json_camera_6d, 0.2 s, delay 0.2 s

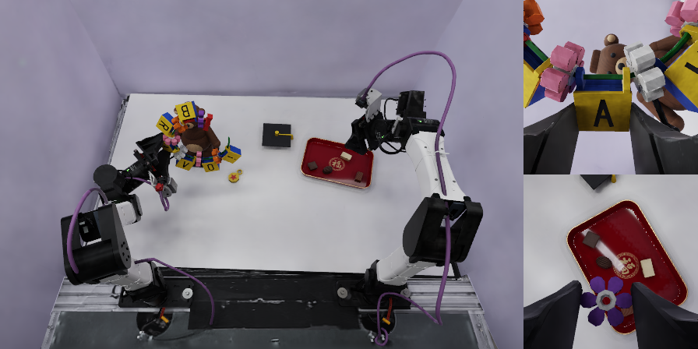R 269 -103 930, -58 -15 80, 71 -58 40, 44. L -272 -89 901, 74 -61 29, 19 60 78, 43. Camera 949, 0 -52 -86
{"right": {"position": [0.269, -0.103, 0.930], "rotation": [-0.406, -0.797, -0.447, 0.708, -0.584, 0.398], "gripper": 0.044}, "left": {"position": [-0.272, -0.089, 0.901], "rotation": [0.648, 0.517, -0.560, 0.194, 0.599, 0.777], "gripper": 0.043}}

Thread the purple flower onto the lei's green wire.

{"right": {"position": [0.140, -0.162, 0.894], "rotation": [-0.423, -0.743, -0.518, 0.596, -0.659, 0.459], "gripper": 0.033}, "left": {"position": [-0.272, -0.089, 0.901], "rotation": [0.649, 0.516, -0.559, 0.194, 0.598, 0.777], "gripper": 0.000}}
